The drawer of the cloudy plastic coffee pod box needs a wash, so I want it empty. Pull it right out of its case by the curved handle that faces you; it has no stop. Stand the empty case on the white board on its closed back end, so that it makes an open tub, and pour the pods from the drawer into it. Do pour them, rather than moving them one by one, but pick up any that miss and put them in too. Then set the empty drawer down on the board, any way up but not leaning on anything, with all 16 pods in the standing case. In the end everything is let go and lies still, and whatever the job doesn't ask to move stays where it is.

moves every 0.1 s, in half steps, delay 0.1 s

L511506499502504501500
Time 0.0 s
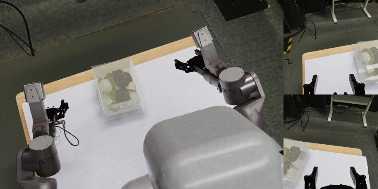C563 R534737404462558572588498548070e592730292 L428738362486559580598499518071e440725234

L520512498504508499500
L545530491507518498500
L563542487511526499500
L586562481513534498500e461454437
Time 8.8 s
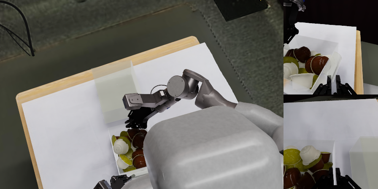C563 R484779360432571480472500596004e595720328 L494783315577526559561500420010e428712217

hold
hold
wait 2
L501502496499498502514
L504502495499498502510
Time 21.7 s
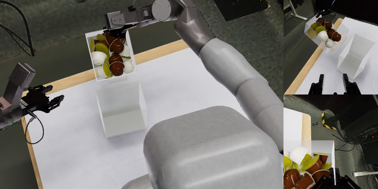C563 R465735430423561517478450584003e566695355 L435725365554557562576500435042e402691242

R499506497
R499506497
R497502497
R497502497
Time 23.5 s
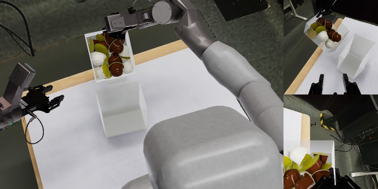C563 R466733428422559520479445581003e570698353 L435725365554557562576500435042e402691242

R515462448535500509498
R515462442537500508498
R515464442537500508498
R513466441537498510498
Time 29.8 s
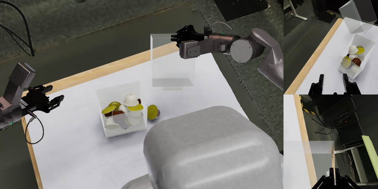C563 R525730416427550547501432573003e629694327 L435725365554557562576500435042e402691242

R594584448463508499498
R594586448463508499498
R594586448463510499498
R595586446463510499498
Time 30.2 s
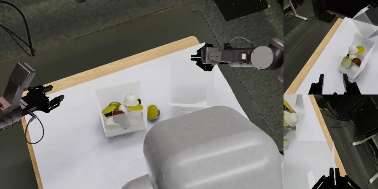C563 R542746406429561536506454589003e637686321 L435725365554557562576500435042e402691242

R594586444463508499498
R595586446461508498498
R587580452463508499498
R578576460466508500498
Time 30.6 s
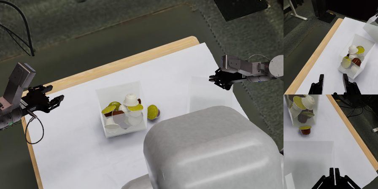C563 R561764394431569521512483598003e640681317 L435725365554557562576500435042e402691242

R550570474472506502498
R525566489476504503498
R506542502488504505498
R499524508
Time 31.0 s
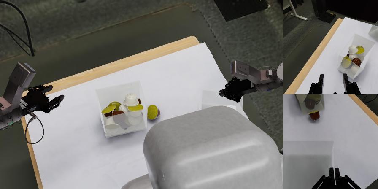C563 R568777389431572511515499599003e638687317 L435725365554557562576500435042e402691242

R501510504
hold
hold
hold
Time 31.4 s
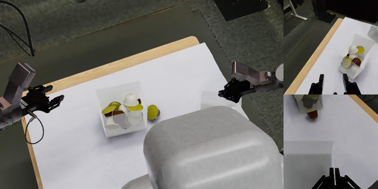C563 R568779390431571511516500599003e637690317 L435725365554557562576500435042e402691242

R501500503500500500514
R501500503500500500513
R504486501500500500511
R505474497
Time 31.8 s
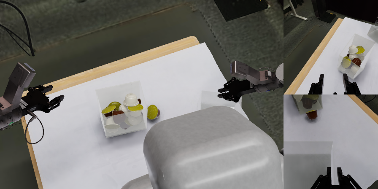C563 R568778390430571511516500599014e637689317 L435725365554557562576500435042e402691242

R493448496500494500510
R477430493499488497510
R430448490501476498526
R386474489502466501521
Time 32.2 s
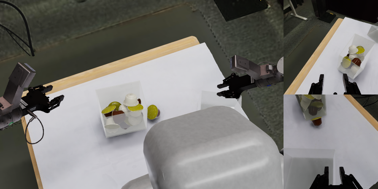C563 R565769389430572506510501600027e638686318 L435725365554557562576500435042e402691242

R360496484501466504527
R363506489503472505517
R380532487501480503516
R390552482499484502508
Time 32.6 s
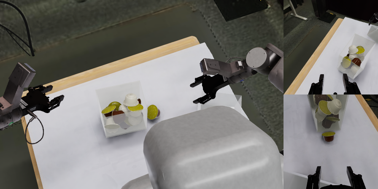C563 R540770385431572492488500599059e627699324 L435725365554557562576500435042e402691242

R407562476497488501508
R413560476499490502500
R440546485
R459528489
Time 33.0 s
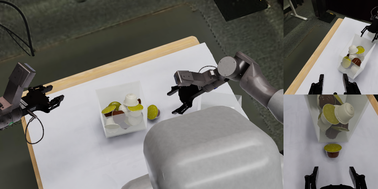C563 R522782381431571486480500598068e615709328 L435725365554557562576500435042e402691242

R486514498
R494506498
hold
hold
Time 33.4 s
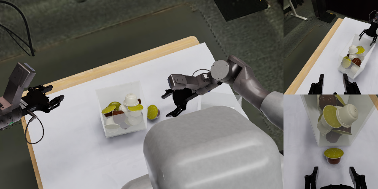C563 R519784380431571486480500598068e611712329 L435725365554557562576500435042e402691242

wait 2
R494508498
R486516498
R468530496
R456540494
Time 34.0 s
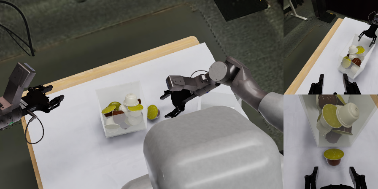C563 R517787380431571486480500598068e609713329 L435725365554557562576500435042e402691242

R454536492
R465530493
R476522496500498500494
R480518496500498500494
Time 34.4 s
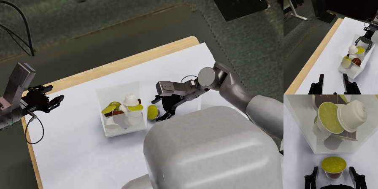C563 R509794379431571486479500598068e602716330 L435725365554557562576500435042e402691242

R488510498500500500460
R496504499500500500460
R502502501500500500460
R502502501500500500460
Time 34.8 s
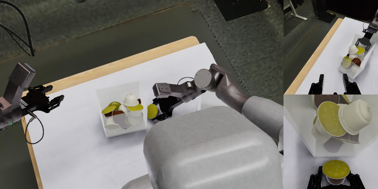C563 R507796378431571485479500598048e600717330 L435725365554557562576500435042e402691242

R502502501498500499460
R502502501498500499460
hold
R501500498500500500460
